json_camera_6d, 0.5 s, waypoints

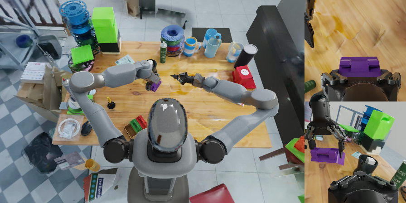R 139 -186 1285, -79 -26 55, 39 -91 13, 0. L 18 -123 1294, 22 20 96, -56 83 -4, 94. Camera 1229, -1 -48 -88
{"right": {"position": [0.139, -0.186, 1.285], "rotation": [-0.465, -0.318, -0.826, 0.393, -0.910, 0.129], "gripper": 0.000}, "left": {"position": [0.018, -0.123, 1.294], "rotation": [0.796, 0.529, -0.294, -0.564, 0.825, -0.041], "gripper": 0.094}}

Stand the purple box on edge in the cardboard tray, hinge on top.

{"right": {"position": [0.170, -0.190, 1.285], "rotation": [-0.468, -0.319, -0.824, 0.401, -0.908, 0.124], "gripper": 0.000}, "left": {"position": [-0.076, -0.042, 1.223], "rotation": [0.979, 0.118, -0.167, -0.144, 0.977, -0.157], "gripper": 0.053}}
